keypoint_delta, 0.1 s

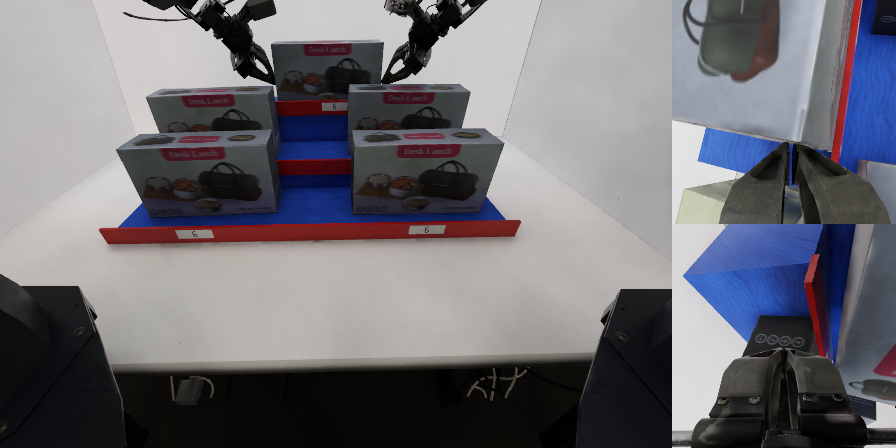R 114 127 719, -57 73 38, -27 27 -92, 0. L -149 123 717, 54 75 38, 17 35 -92, 0. Camera 317, -1 60 80, 100 1 0

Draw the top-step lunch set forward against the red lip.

R525488499504501504504501505 L490485493497503499498502499
